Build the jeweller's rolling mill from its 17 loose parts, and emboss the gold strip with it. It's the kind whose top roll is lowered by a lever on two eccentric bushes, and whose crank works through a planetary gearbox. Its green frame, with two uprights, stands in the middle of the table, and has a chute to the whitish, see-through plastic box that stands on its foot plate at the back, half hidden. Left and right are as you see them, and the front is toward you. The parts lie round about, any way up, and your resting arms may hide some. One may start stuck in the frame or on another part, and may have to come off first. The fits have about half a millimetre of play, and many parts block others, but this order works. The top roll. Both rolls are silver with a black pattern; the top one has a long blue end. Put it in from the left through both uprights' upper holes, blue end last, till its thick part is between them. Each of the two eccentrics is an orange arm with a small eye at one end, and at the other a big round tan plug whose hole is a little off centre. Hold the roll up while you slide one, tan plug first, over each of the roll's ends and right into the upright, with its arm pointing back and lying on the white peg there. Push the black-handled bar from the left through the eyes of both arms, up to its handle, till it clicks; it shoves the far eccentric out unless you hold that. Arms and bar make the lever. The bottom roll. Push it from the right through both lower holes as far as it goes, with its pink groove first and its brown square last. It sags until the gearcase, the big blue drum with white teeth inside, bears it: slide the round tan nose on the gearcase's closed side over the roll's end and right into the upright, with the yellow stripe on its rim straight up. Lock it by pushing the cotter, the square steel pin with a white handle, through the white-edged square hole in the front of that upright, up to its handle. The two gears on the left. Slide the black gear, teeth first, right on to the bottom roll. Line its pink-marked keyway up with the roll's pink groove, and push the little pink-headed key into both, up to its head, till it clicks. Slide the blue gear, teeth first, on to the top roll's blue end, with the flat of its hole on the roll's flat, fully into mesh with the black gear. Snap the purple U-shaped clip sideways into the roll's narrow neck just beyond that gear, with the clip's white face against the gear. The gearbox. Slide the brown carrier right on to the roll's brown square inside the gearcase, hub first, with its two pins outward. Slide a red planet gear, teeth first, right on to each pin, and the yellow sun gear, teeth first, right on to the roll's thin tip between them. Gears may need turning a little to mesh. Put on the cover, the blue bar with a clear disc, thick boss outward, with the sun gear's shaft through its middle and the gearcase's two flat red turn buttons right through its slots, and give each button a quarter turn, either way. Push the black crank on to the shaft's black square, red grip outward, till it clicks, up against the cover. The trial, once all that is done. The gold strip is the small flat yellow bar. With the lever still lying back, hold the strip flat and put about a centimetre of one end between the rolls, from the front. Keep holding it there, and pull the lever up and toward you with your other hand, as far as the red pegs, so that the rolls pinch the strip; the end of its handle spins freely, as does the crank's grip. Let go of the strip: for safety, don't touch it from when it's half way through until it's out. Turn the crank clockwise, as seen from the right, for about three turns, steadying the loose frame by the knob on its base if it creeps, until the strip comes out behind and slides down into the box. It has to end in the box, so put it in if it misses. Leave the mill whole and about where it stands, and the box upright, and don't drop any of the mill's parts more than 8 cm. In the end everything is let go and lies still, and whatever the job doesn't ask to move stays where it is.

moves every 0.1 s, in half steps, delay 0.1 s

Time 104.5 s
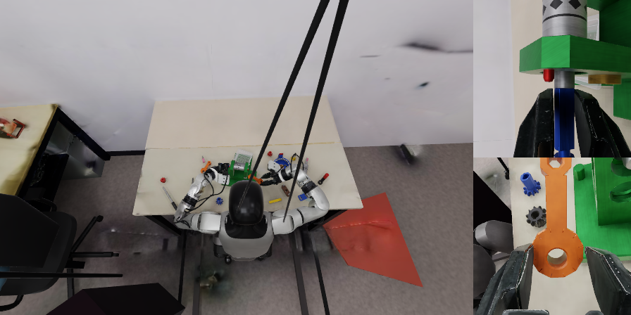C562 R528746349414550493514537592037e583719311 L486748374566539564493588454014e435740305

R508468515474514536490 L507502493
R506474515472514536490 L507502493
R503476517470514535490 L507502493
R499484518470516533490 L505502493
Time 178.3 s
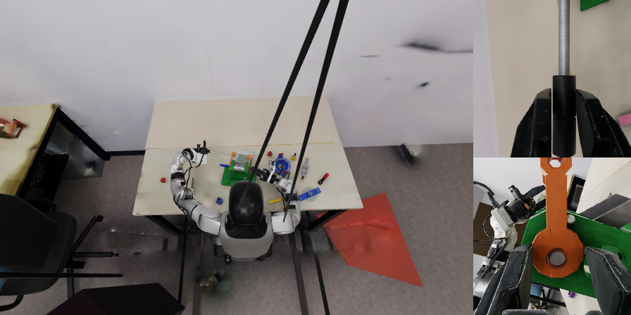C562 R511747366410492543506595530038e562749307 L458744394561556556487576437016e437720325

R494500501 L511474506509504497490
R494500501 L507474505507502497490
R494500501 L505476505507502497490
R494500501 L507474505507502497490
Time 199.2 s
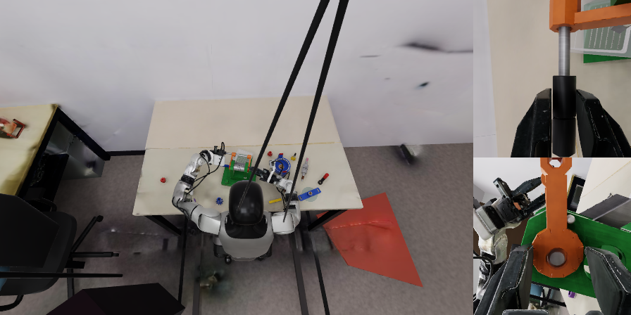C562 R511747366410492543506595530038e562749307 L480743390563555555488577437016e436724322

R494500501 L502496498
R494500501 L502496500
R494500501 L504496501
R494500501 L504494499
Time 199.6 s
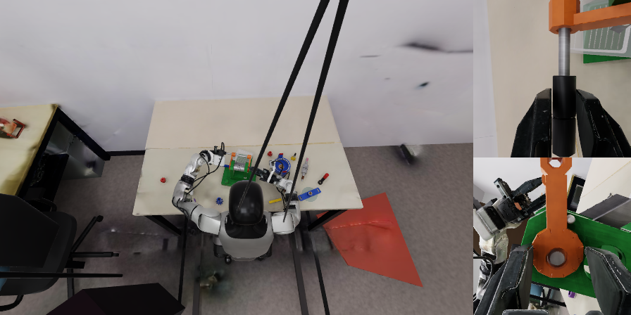C562 R511747366410492543506595530038e562749307 L480743390563555555488577437016e436724322

R494500501 L504492499503502496490
R494500501 L506490499503504496490
R494500501 L507488497505506495490
R494500501 L511490498505506495490
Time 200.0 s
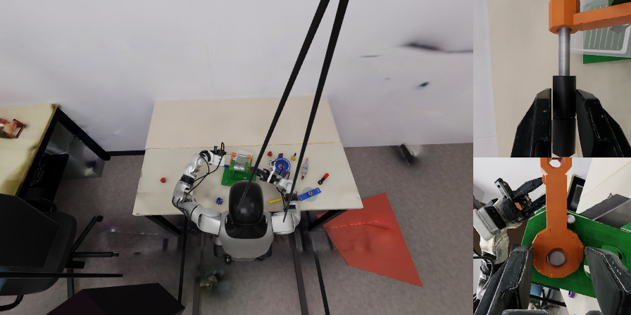C562 R511747366410492543506595530038e562749307 L480743390564554555488577437016e436724322

R494500501 L513490496505504497490
R494500501 L519490495
R494500501 L525490494
R494500501 L523488494504504499490
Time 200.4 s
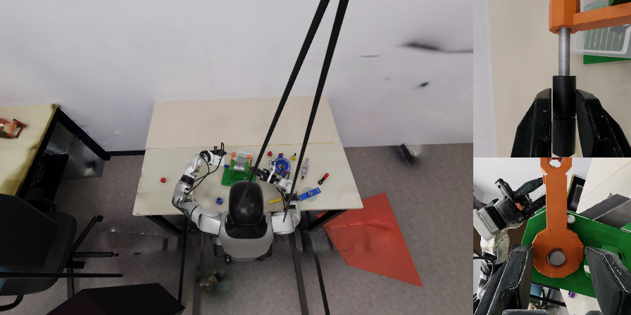C562 R511747366410492543506595530038e562749307 L480743390563554555489577437016e436724322

R494500501 L527490495503506496490
R494500501 L532490493503508496490
R494500501 L534490494505508495490
R494500501 L538490492505508497490
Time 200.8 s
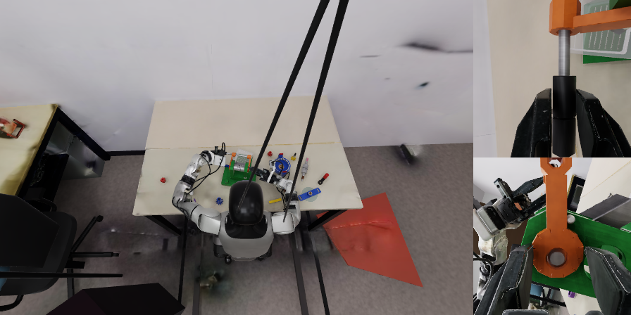C562 R511747366410492543506595530038e562749307 L480743390562555556489577437016e436724322

R494500501 L500500500500500500490
R494500501 L500500500
R494500501 L504500499
R494500501 L504500499
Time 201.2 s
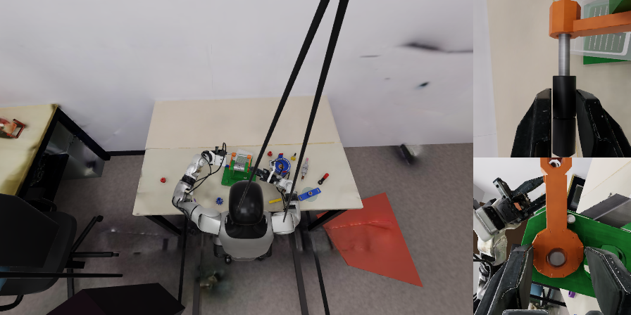C562 R511747366410492543506595530038e562749307 L481743390562555556488577437016e436724322

R494500501 L504498499
R494500501 L506496499500504498490
R494500501 L506492499503506496490
R494500501 L506488499505508495490
R494500501 L509484497505508493490
R494500501 L513486498505506495490
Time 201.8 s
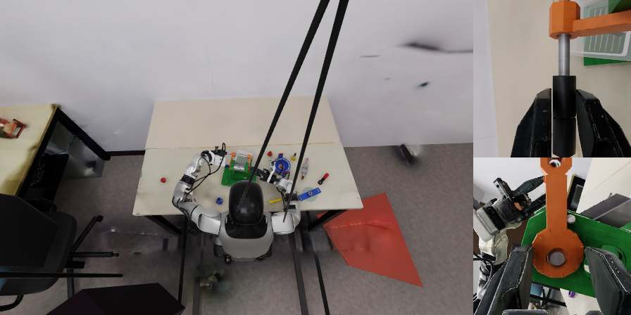C562 R511747366410492543506595530038e562749307 L481743390563554555488577438016e436724322

R494500501 L519488497503504496490
R494500501 L525488496503504496490
R494500501 L529488495
R494500501 L536488494505504497490
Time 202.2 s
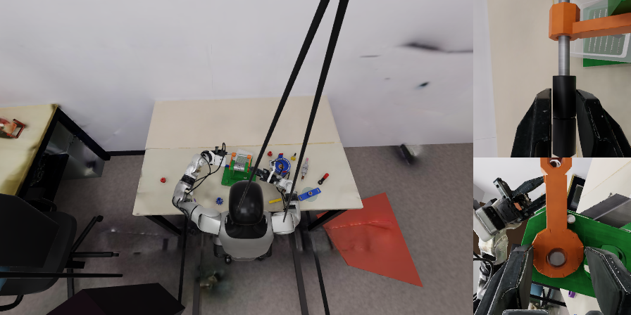C562 R511747366410492543506595530037e562749307 L481743390563555555488577437016e436724322

R494500501 L539488495505506497490
R494500501 L533488496505506497490
R494500501 L529488495505506497490
R494500501 L531488495505506495490
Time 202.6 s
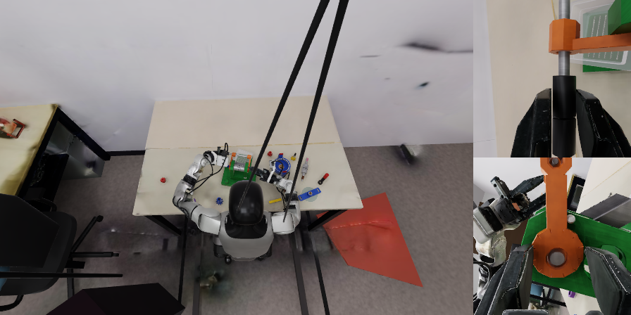C562 R511747366410492543506595530037e562749307 L484743389563555555488577437016e436725323

R494500501 L531488495505506495490
R494500501 L532486493505508495490
R494500501 L534486492505510495490
R494500501 L534486492505510495490
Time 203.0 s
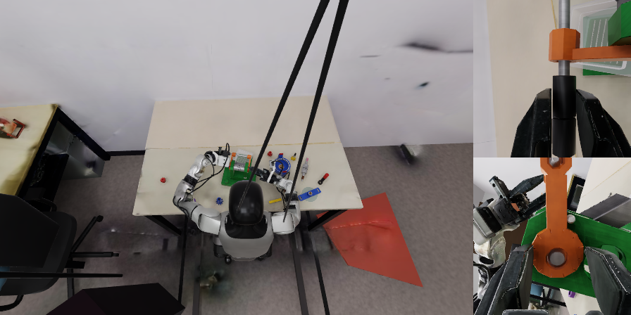C562 R511747366410492543506595530037e562749307 L485743389563555555488577437016e436725323

R494500501 L532486493505510495490
R494500501 L530486493505510495490
R494500501 L528486493505510495490
R494500501 L528486493505510493490
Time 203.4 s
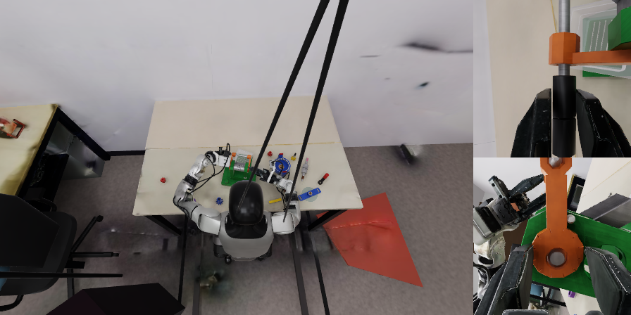C562 R511747366410492543506595530037e562749307 L486743389563555555488576437016e437725323

R494500501 L528486493505508493490
R494500501 L528486493505508495490
R494500501 L528486493505510495490
R494500501 L525486494507508495490
R494500501 L517486497505506497490
R494500501 L517486497505506497490
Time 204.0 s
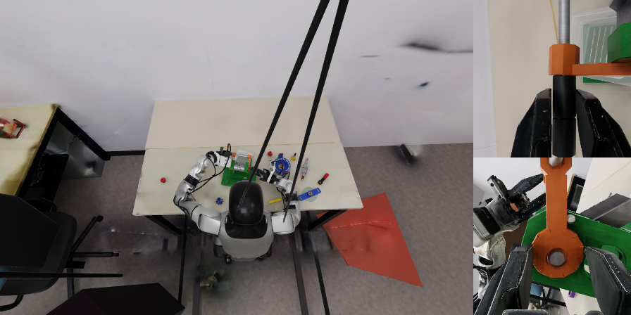C562 R511747366410492543506595530037e562749307 L488743388564554554488577437016e437725323

R496500501 L510488500504504499490
R500498502 L502490502504500499490
R498498502500500500526 L502490502504500499526
R498498502500500500526 L504490501504500499526
R500500502500502500522 L502492500502500500520
R502510502498502498505 L502492500
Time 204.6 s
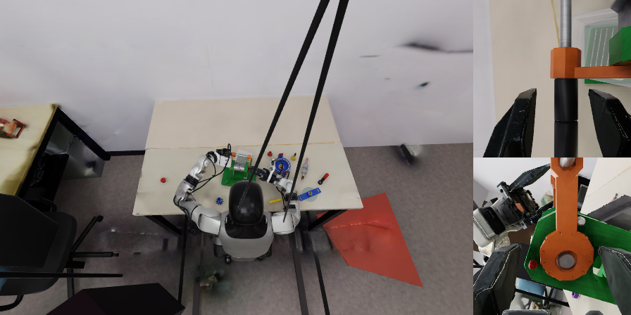C562 R511745366410490542504595531062e562749308 L488742388564553555489577438040e437725323

R502510502 L500494502
R502512502 L502492502
R502512502 L502490502
R515514496 L489480492
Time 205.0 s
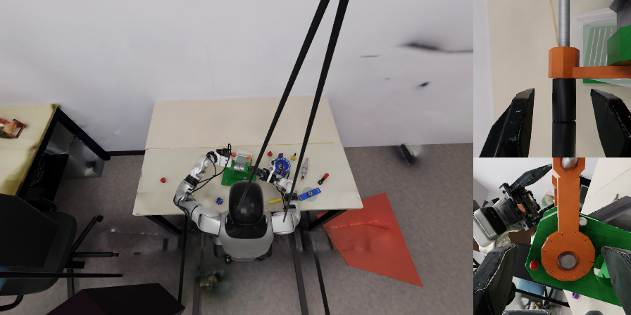C562 R511745366410490542504595532062e563749307 L488743388564554554489577437040e437725323

R528516491 L475470480
R539518484497502495500 L466460472
R543518485497504495500 L467456470
R553518489496510485500 L451474475511502504500
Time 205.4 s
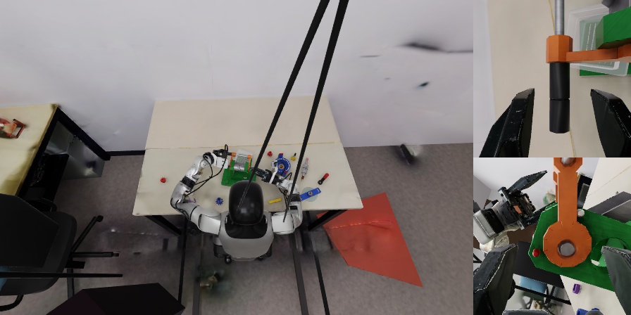C562 R516745363410489541503595532062e565748305 L483739384563555555488577437040e433723318

R562522492494514477500 L437496479516502513500
R570520496495518473500e521494473 L425504485523500518500
R551516499495514481500e507500483 L448496493520500514500
R551518499495516481500 L446500493520500516500
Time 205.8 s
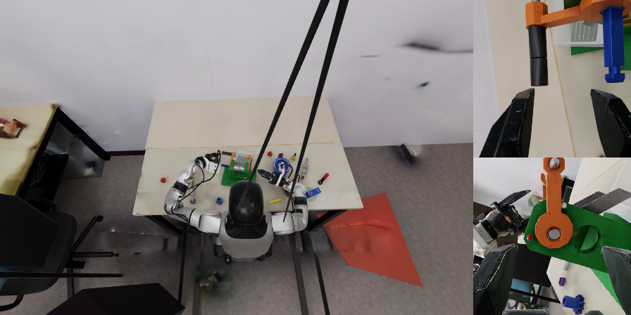C562 R525747362412498547515594531062e570747301 L472741380559556558481580442040e428720311

R559526498494518475500 L435506491519498519500
R568526495493520470500 L419514488520496524500
R551518499495516481500 L446502495517498517500
R549516498495516481500 L446500495519500519500
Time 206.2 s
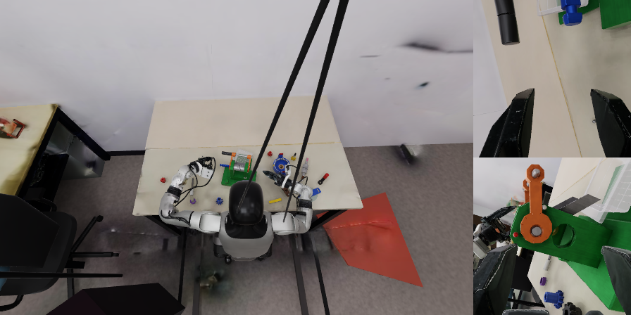C562 R532749361416509553527592528062e572746298 L462745378553557563474581448040e425717305

R555522497494520479500 L435506491518498523500
R564524495492522474500e510496475 L421516485518496527500
R564524495491526472461e505500472 L428514484517494529490e494486462
R568524495491530470461 L428516484518494536490e494488462
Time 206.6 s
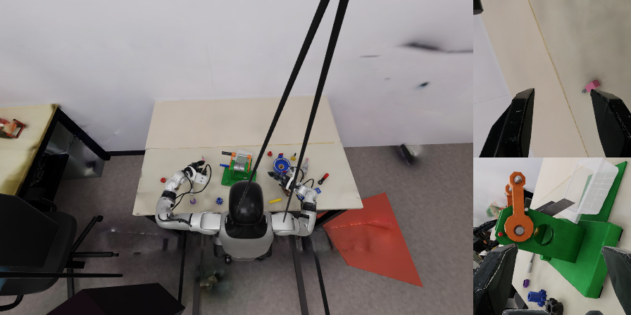C562 R540751360423520561542588523049e574744294 L449750374543560568463580453036e424714298

R556524495492526476475 L443506490515494531494
R560524496492528474494 L451506488514496535500
R567528497491534470500 L448512481514496539500
R582532498490538466500 L444520470510498546500
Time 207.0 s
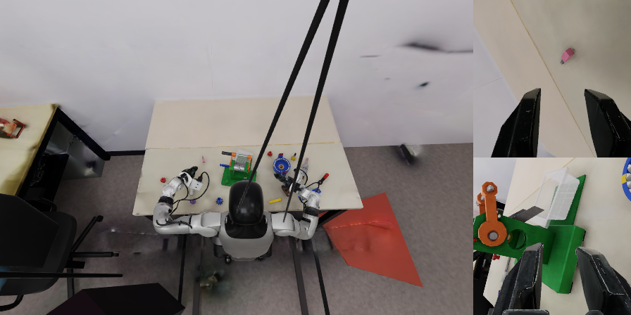C562 R547754359434531568554583515025e574744290 L441754370531563571452575455031e423713293

R587532501490536464500 L448516471512502549500
R595536504488534461500 L456510470510510548500
R603542505487534459500e505494495 L459510469508514548500
R579534503489526470500e502498498 L471504479506512534500
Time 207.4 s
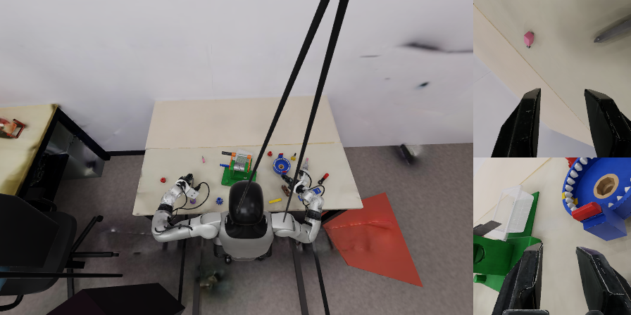C562 R560758360456546577572569500025e575743287 L431759362514567573430559459031e423713285

R581536502489526470500 L478506476505514531500
R589542503486526465500 L479512468502518535500
R599544503485530459500 L484520461499524542500
R593546500483530457500 L492520462497526542500
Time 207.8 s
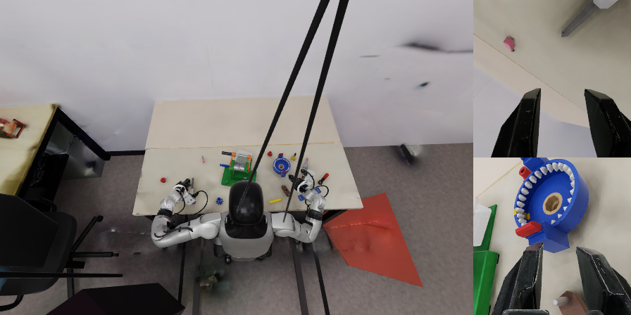C562 R571763362473555579582556489025e575743287 L428762357509569572417545468031e424713280

R584544496481530456500 L502522464497528542500
R580540493481530454500 L506526463495528540500
R573534490483528459500 L512526466496528538500
R565528489484526463500 L514526468493524531500
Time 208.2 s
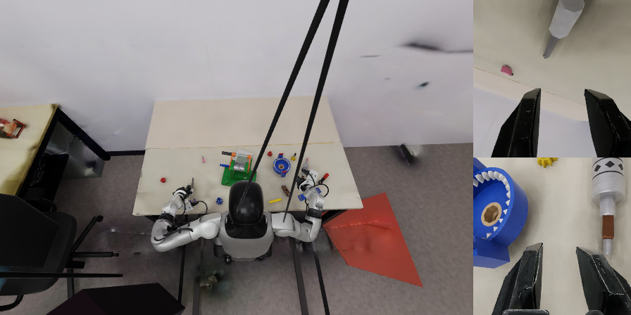C562 R582769362497565576590535474025e576743288 L430766351505572569405524482031e425712277

R553524489485522469500 L513524472493520527500
R540518489490516478500 L510520477494516521500
R530512489494512487500 L507518481495512517500
R524508490495508491500 L505516481493510515500
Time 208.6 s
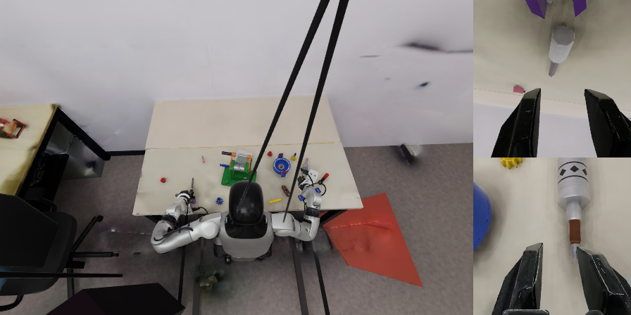C562 R585771362508568573591524467025e575743289 L432768348503574568401512491031e425712276

R524508490495508493500 L507516481494510513500
R524508490495508493500 L507516481494510513500
R524508488495508491500 L507516483494510513500
R524508488495508491500 L505514485494508511500
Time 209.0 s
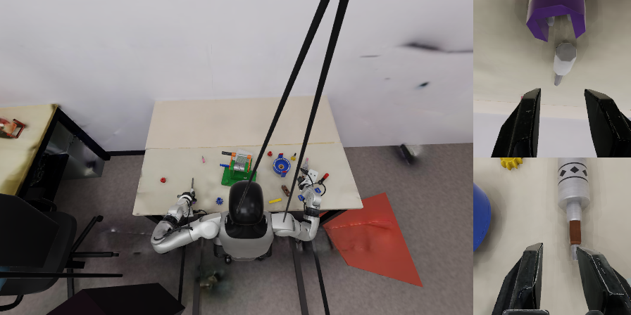C562 R585771362509568573591524467025e575743289 L434770346502575566400505497031e425712276

R524508488495508493500 L502510488497504508500
R524510488495508493500 L499506492
R524510488495508493500 L497504493
R524510488495508493500 L497506491
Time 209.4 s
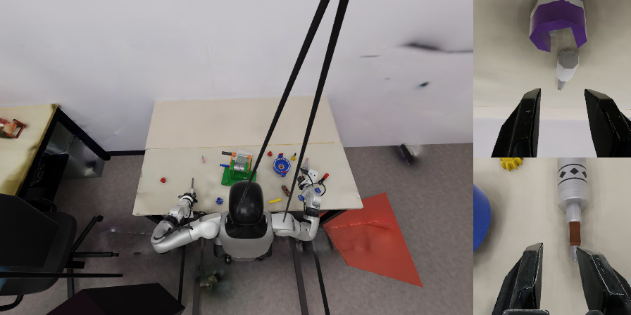C562 R585771362509567573591523467025e575743289 L435771345501576566400503499031e425712276

R522510488495508493500 L497506491
R522510488495508495500 L497504493
R520508489495506495500 L497504491
R518506491495506495500 L497504493
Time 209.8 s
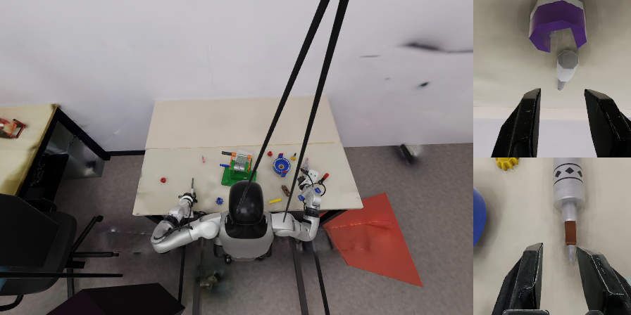C562 R586771362511568573591522466025e575743289 L435771345501576565400503499031e425712276

R518506491497506495500 L497504493
R518504491497506495500 L497504493
R515504492497504495500 L495504493
R515504492497504495500 L497504493
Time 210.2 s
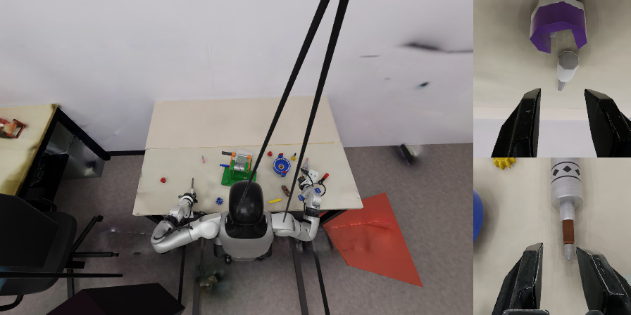C562 R586771362511568573591522466025e575743289 L434771345501576565400502499031e425712276

R515504492497504495500 L497504493
R515504492497504495500 L497504493
R515504492497506495500 L495504493
R515504492497506495500 L497504493
R515504492497504495500 L497504495
R515504492497504495500 L497502495
R515504492496504497500 L497502495
R515504492497504495500 L497502495
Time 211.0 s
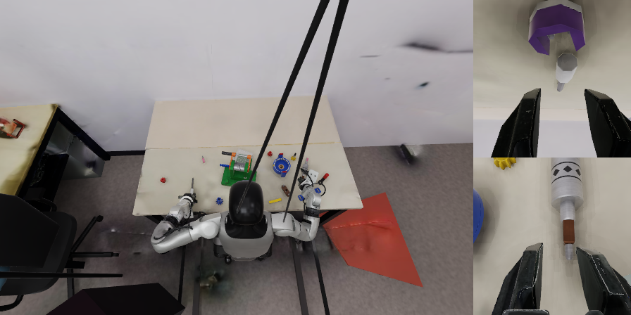C562 R586771362511568572591522466025e575743289 L434771345501576565400502499031e425712276

R515504492497504495500 L498502498
R517502493497506495500 L496502497
R515502492497506495500 L497502495
R515502492497504495500 L497502495
R515502494 L496502497
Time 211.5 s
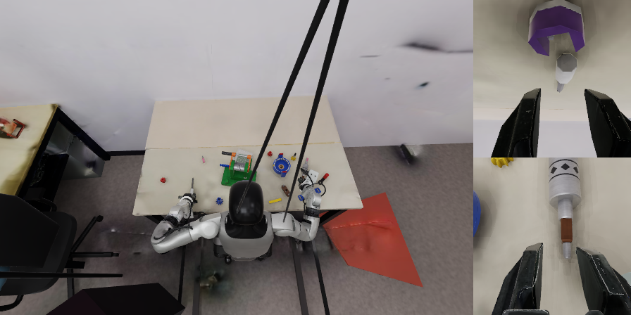C562 R587772361511569572591521465025e575743289 L434771345501576565400502499031e425712276

R513502494 L498502498
R515502494499506496500 L496502497
R517502495499506496500 L497502495
R524512502495506491500 L499502496
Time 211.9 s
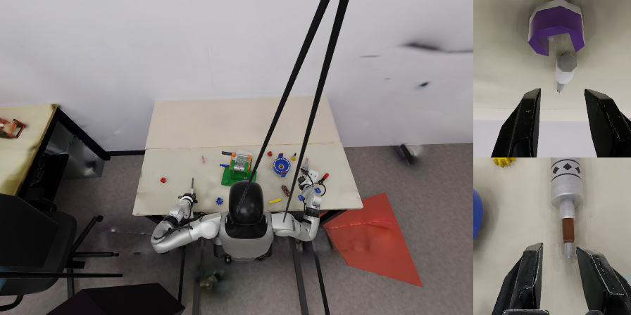C562 R586772361511568572591522465025e575743289 L434771345501576565400502499031e425712276

R529522509494506487500 L499502496
R533528512492506485500 L498502498
R529522507494506487500 L498502498
R526518504495506491500 L497502495
